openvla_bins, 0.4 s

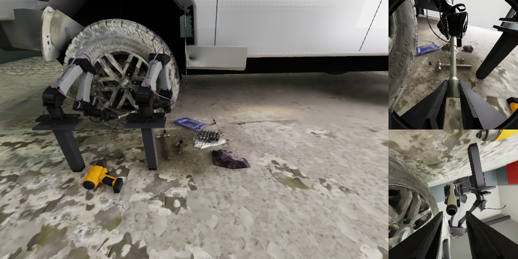R -364 -131 1203, -95 31 -2, 11 27 -96, 39. L -519 -85 1202, 96 19 21, 14 35 -93, 22. Camera 789, 0 -86 -51

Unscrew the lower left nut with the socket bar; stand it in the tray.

123 129 130 128 128 128 92 128 128 128 128 128 128 0
